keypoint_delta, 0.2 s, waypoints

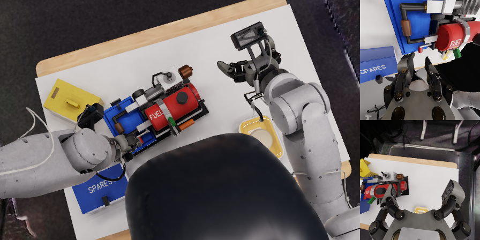R 145 1015 371, -38 60 70, 89 4 45, 121. L -118 1125 162, 36 91 22, 78 -42 47, 23. Camera 1270, 0 98 20, 100 0 0

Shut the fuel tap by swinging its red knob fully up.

L509522506496501499503497503
